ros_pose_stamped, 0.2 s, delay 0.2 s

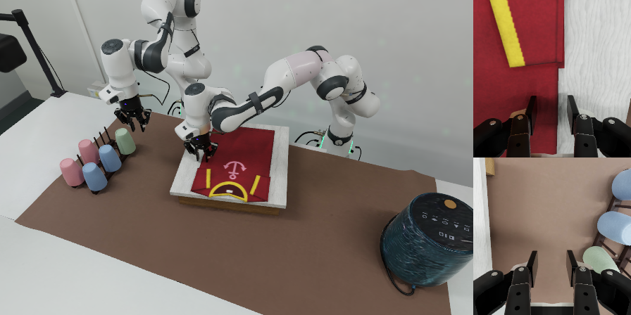R 517 -373 259, 0 0 -100, 28 -96 0, 36. L 473 -128 127, 0 0 -100, 17 -99 0, 36. Camera 1245 288 1047, -65 -22 -73, -33 95 0
right_pose: {position: {x: 0.5168, y: -0.3735, z: 0.2590}, orientation: {x: -0.990, y: -0.140, z: 0.002, w: 0.001}}
right_gripper: {position: 0.0363}
left_pose: {position: {x: 0.4729, y: -0.1280, z: 0.1268}, orientation: {x: 0.996, y: 0.086, z: -0.001, w: 0.002}}
left_gripper: {position: 0.0362}

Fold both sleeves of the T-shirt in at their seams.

right_pose: {position: {x: 0.5179, y: -0.3734, z: 0.2586}, orientation: {x: -0.990, y: -0.140, z: 0.003, w: 0.001}}
right_gripper: {position: 0.0362}
left_pose: {position: {x: 0.4728, y: -0.1279, z: 0.1268}, orientation: {x: 0.996, y: 0.086, z: -0.002, w: 0.002}}
left_gripper: {position: 0.0325}
